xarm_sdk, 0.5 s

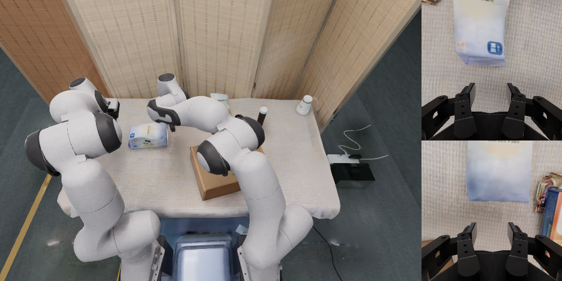R 594 160 135, -1 3 -100, 99 13 -1, 45. L 550 444 149, -1 -17 -99, -99 -14 3, 45. Camera -157 -24 1125, 55 -2 -83, 0 -100 2
right.set_servo_cartesian([594.1, 159.7, 134.8, -179.5, -2.1, 97.7])
right.set_gripper_position(449)
left.set_servo_cartesian([550.3, 443.6, 149.2, 178.0, -9.3, -81.8])
left.set_gripper_position(451)

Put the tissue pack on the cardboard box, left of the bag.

right.set_servo_cartesian([599.8, 167.3, 149.4, -180.1, -2.6, 97.8])
right.set_gripper_position(450)
left.set_servo_cartesian([564.2, 441.4, 148.2, 179.8, -11.3, -82.2])
left.set_gripper_position(450)
